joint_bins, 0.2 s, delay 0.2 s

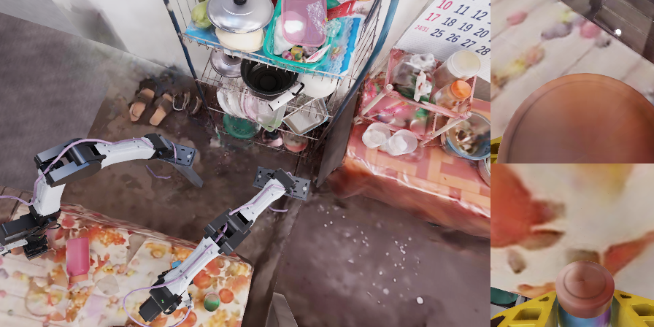R joints 150 148 131 -74 10 -66, -413 43 -180, 9 15 -99, -59 81 6, 32. L joints 144 128 83 4 4 3, -465 578 -144, -58 50 -64, 65 76 1, 68. Camera -212 -145 868, 23 7 -97, 27 -96 0

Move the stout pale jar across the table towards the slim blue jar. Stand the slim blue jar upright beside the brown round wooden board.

128 128 128 128 128 128 0 128 129 130 126 128 128 76
